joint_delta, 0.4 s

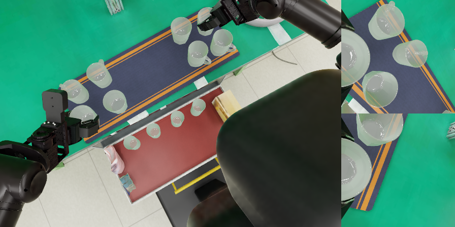R joints -35 -44 42 -87 -55 57 -1, 552 -255 74, 50 25 -83, 44 -90 -1, 78. L joints -10 79 -32 -122 72 43 6, 401 293 122, 47 -32 -82, -56 -83 0, 80. Camera 156 105 828, 17 -9 -98, -47 -89 0

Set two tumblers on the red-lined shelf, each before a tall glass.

R500445414371385606416489 L500500500500500500500487
